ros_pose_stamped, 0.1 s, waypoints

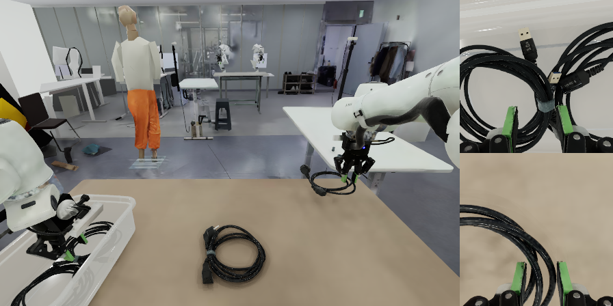R 709 -476 71, 0 0 -100, -2 -100 0, 28. L 408 358 58, 13 -6 -99, -98 15 -14, 36. Camera 25 -32 507, 90 0 -43, 0 -100 0
right_pose: {position: {x: 0.7094, y: -0.4760, z: 0.0714}, orientation: {x: 1.000, y: -0.011, z: 0.000, w: 0.002}}
right_gripper: {position: 0.0283}
left_pose: {position: {x: 0.4078, y: 0.3581, z: 0.0584}, orientation: {x: -0.647, y: 0.759, z: -0.065, w: 0.029}}
left_gripper: {position: 0.0362}

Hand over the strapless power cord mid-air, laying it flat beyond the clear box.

right_pose: {position: {x: 0.6990, y: -0.4466, z: 0.1082}, orientation: {x: 1.000, y: -0.012, z: 0.000, w: 0.001}}
right_gripper: {position: 0.0000}
left_pose: {position: {x: 0.4044, y: 0.3599, z: 0.1109}, orientation: {x: -0.648, y: 0.758, z: -0.065, w: 0.028}}
left_gripper: {position: 0.0359}
